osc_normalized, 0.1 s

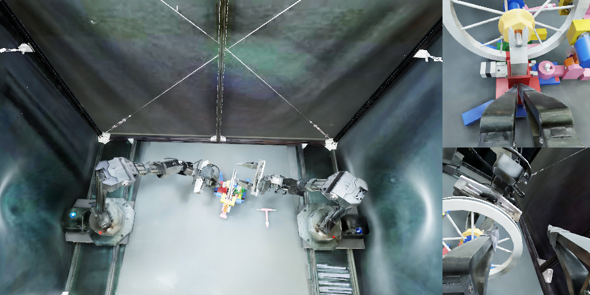R 196 -83 181, 22 97 0, 79 -18 59, 56. L 171 -10 68, -20 -83 -52, -97 24 -1, 0. Camera -202 5 1269, 43 -2 -90, 2 -100 3

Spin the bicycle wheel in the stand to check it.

[0.037, -0.009, -0.057, 0.020, 0.078, -0.005, -0.86, 0.000, 0.000, 0.000, 0.000, 0.000, 0.000, 1.00]
